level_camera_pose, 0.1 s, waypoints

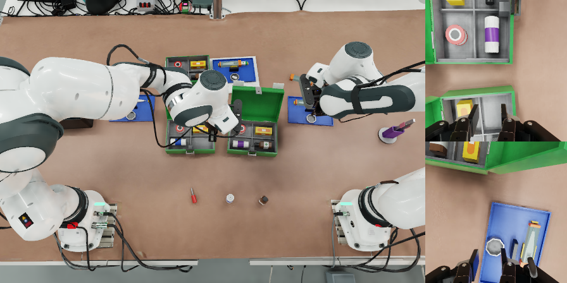R 395 913 473, 1 100 0, -10 0 100, 33. L -5 915 370, 1 100 -3, -7 -3 -100, 33. Camera 1034, -1 94 35, 100 1 0
R599728368501600500490500600033 L499729343501600497493497400033

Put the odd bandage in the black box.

R599728368500600500491500600034 L522730341500600492493492401033
